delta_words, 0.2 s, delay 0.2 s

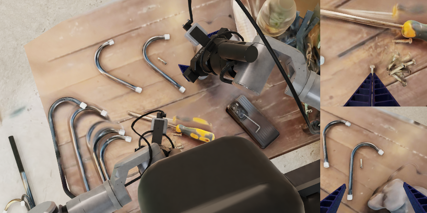R 89 1063 337, -48 79 39, 63 1 78, 102. L -5 1180 65, 2 97 25, 99 0 -10, 4. Camera 1193, 0 99 17, 100 0 0

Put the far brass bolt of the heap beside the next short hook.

R right 0 tipaway 0 open 1 L left 9 up 50 away 18 tipaway 1 close 4
